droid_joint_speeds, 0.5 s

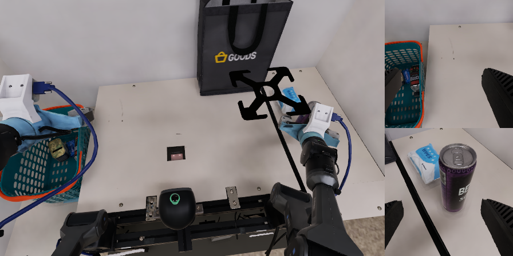R joints -30 43 -18 0 13 0, 231 -414 139, 72 -41 -56, -49 -87 1, 93. L joints -1 43 -67 0 69 1, 218 285 329, 77 -1 -64, -3 -100 -2, 93. Camera -122 1 734, 54 -5 -84, -11 -99 -1

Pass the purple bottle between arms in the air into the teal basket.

[-0.03, 0.00, 0.06, -0.01, -0.09, 0.01, 0.00, 0.00, 0.00, 0.00, 0.00, 0.00, 0.00, 0.00]
